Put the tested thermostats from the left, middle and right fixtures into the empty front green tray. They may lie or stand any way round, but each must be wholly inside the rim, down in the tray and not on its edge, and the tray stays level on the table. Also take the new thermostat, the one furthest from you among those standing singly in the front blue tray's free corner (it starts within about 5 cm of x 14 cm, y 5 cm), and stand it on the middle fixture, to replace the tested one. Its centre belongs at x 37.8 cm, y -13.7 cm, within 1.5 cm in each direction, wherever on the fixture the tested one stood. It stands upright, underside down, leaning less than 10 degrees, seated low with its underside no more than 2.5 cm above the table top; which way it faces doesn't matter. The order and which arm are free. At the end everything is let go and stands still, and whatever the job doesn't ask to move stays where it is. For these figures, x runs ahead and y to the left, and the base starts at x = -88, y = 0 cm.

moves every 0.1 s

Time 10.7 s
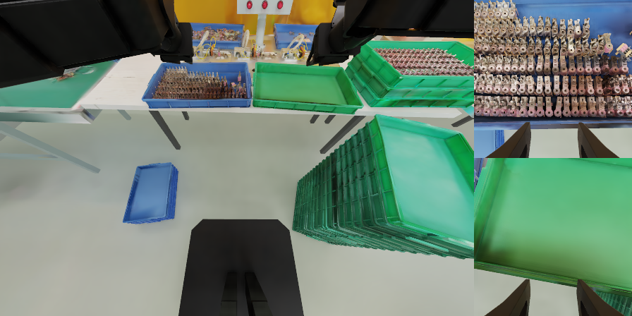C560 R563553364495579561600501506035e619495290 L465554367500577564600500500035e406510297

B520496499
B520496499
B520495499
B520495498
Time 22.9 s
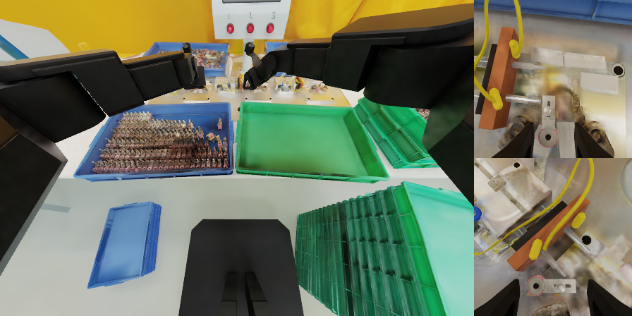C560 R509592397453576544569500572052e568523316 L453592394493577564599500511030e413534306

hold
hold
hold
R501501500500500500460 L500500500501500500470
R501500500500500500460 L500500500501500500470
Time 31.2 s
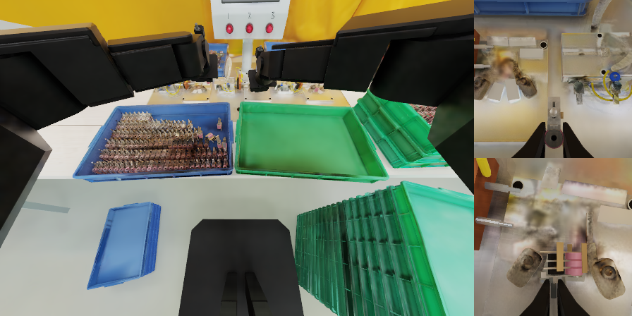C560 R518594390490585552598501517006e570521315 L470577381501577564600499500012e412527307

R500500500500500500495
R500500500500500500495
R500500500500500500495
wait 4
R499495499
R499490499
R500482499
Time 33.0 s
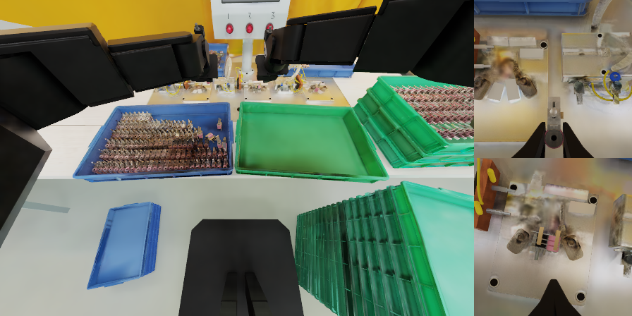C560 R524580384492585552599500516000e579511312 L470577381501577564600499500012e412527307

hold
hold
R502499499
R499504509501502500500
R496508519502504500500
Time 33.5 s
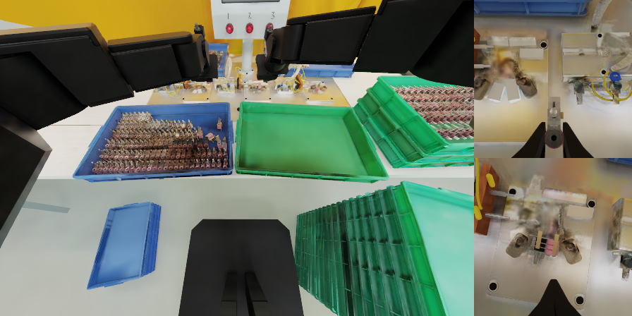C560 R524580387492584553599500515000e578512313 L470577381501577564600499500012e412527307

R496513524503506500500
R493514520503505501500
R497511517502504501500
R500506514502503500500
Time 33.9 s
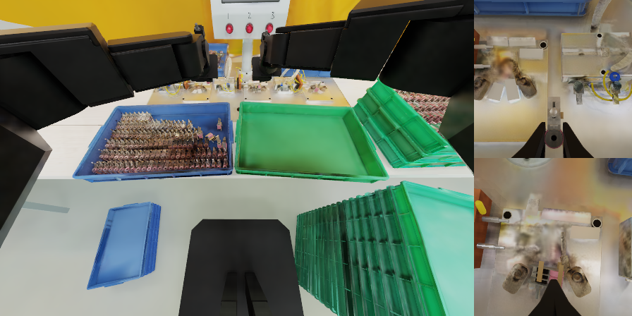C560 R522585394494582557600501509000e571516315 L470577381501577564600499500012e412527307

R500504513502503500500
R498504510
R497506508501502500500
R498505507
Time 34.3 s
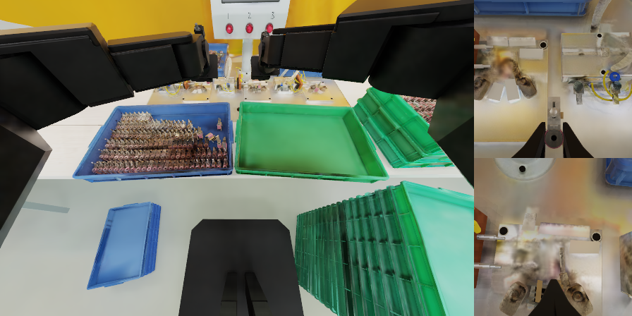C560 R521586397495581558600501507000e567518316 L470577381501577564600499500012e412527307

R498505507501502500500
R498505508
R498505506
R499503503
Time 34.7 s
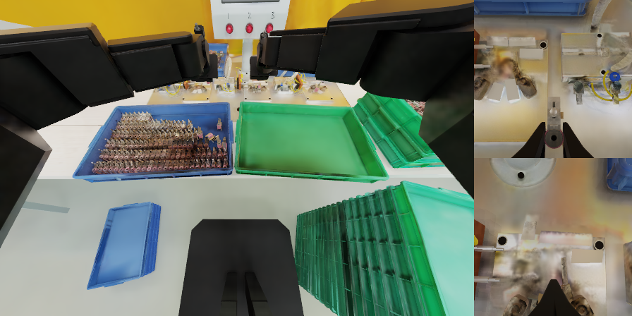C560 R521587400496581559600501505000e565519316 L470577381501577564600499500012e412527307

R500502501
hold
hold
hold
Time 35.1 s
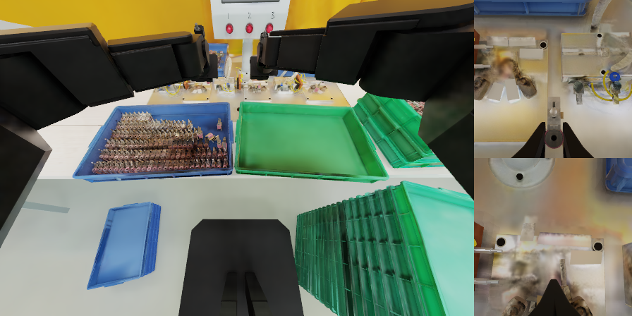C560 R521587400497580559600501505000e565519316 L470577381501577564600499500012e412527307

R499502499
hold
hold
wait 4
R498502502
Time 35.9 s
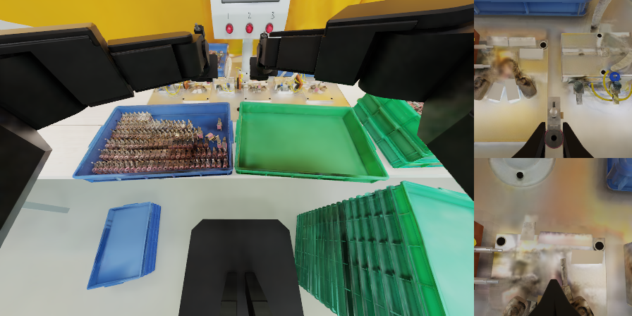C560 R521587400496581559600501505000e564520316 L470577381501577564600499500012e412527307

R497504504501500500500
R498505504
R500506504
R501505506
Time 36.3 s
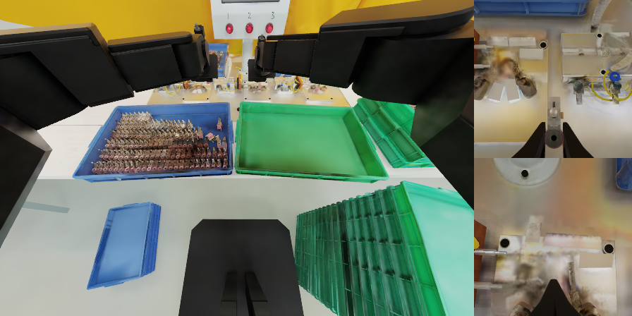C560 R519589401496580559600501506000e562522316 L470577381501577564600499500012e412527307

R501504506
R501504505
R502505505
R503505504
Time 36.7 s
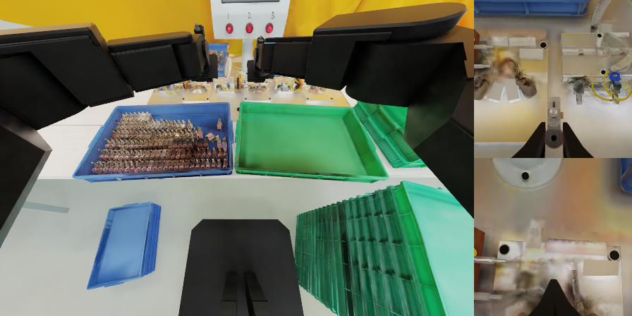C560 R519591402496580559600501506000e560523317 L470577381501577564600499500012e412527307

R503506504
R502507504
R503506503
R503505499
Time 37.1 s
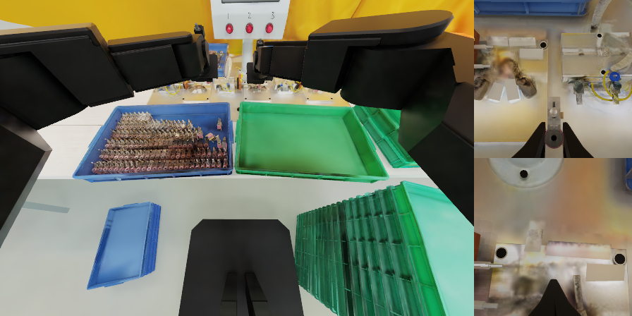C560 R518593403496580560600501506000e558524317 L470577381501577564600499500012e412527307

R505504496
R504504495
R504504493
R508504493
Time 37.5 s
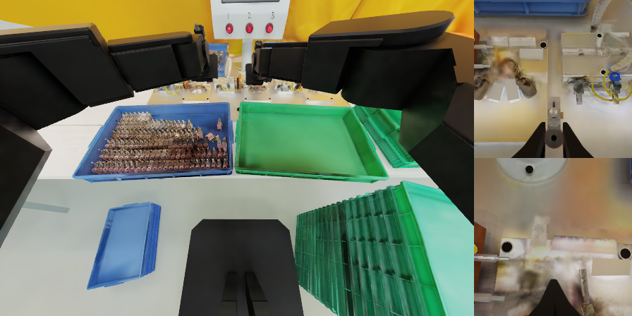C560 R517593402496580560600501506000e559525317 L470577381501577564600499500012e412527307

R508503493
R507502493
R506502492
R506501493
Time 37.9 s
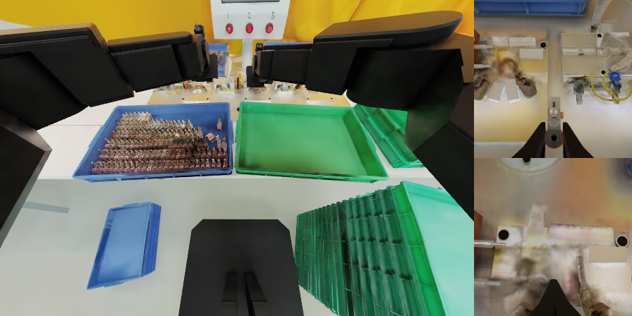C560 R518594399496580560600500506000e562525316 L470577381501577564600499500012e412527307

R506501493
R506501492
R505501492
R505501492
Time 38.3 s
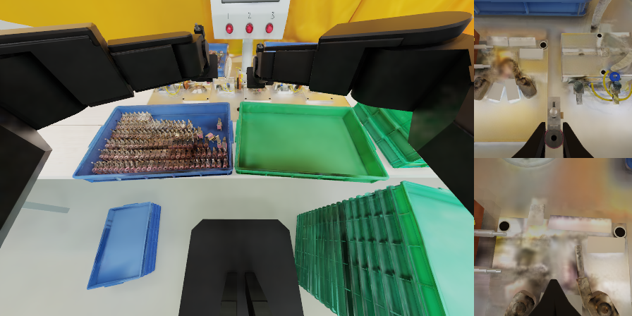C560 R518594397496579561600501506000e564524316 L470577381501577564600499500012e412527307

R504501492
R504500492
R504500492
R504501491
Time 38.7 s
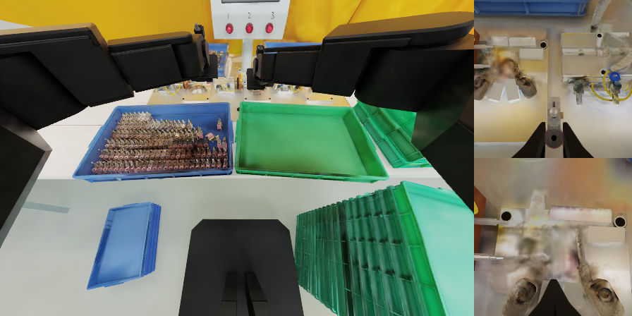C560 R518594395496579561600501506000e566524316 L470577381501577564600499500012e412527307

R504501492
R505500492
R505500491
R505500492
